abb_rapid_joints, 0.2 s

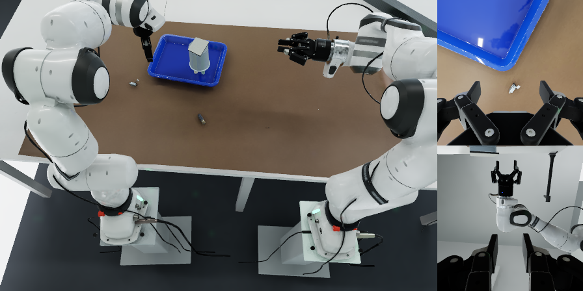R joints 6 -3 -9 -135 93 92 46, 495 -154 309, 9 100 0, -100 9 -1, 30. L joints 0 3 -11 -116 3 119 64, 558 358 163, -2 4 -100, -95 -30 1, 87. Camera -293 27 1073, 44 2 -90, 6 -100 1
T_ROB_R: MoveAbsJ [6.3,-2.7,-8.6,-135.2,92.8,91.9,46.1], vmax, fine, tool0;
T_ROB_R: g_MoveTo 30.3;
T_ROB_L: MoveAbsJ [0.3,3.0,-10.9,-115.8,3.3,118.8,63.5], vmax, fine, tool0;
T_ROB_L: g_MoveTo 87.3;

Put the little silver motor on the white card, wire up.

T_ROB_L: MoveAbsJ [4.2,-0.1,-7.5,-127.2,-0.1,128.7,90.4], vmax, fine, tool0;
T_ROB_L: g_MoveTo 87.2;
